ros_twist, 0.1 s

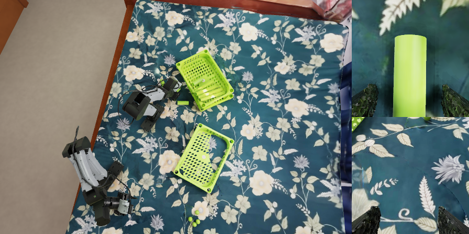R 229 -244 153, 70 32 -64, 42 -91 2, 55. L 22 467 14, 6 49 -87, 99 -12 0, 62. Camera 334 4 1265, -16 24 -96, 84 55 0

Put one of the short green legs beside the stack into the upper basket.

right_twist: {linear: {x: 0.000, y: 0.000, z: 0.000}, angular: {x: 0.00, y: 0.00, z: 0.00}}
right_gripper: {position: 0.055}
left_twist: {linear: {x: 0.000, y: 0.000, z: 0.000}, angular: {x: 0.00, y: 0.00, z: 0.00}}
left_gripper: {position: 0.059}
